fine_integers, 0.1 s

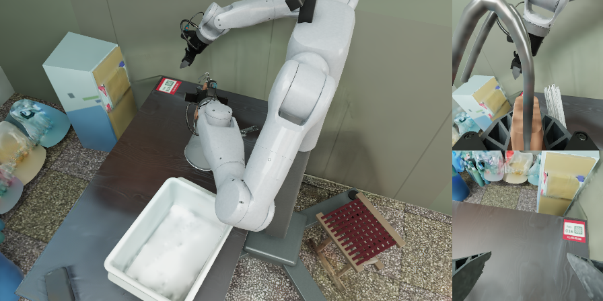R 515 -265 359, 57 9 -81, 14 -99 -1, 82. L 347 -43 441, 52 -79 -33, -85 -44 -29, 15. Camera -41 822 1327, 20 -58 -79, -95 -33 0
51468,-26484,35855,-29377,-2100,-9380,8217,34732,-4341,44091,18202,-13903,15328,1453

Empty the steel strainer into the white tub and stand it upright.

51473,-26476,35879,-29379,-2103,-9371,8217,34900,-4659,45340,18016,-13796,15610,0
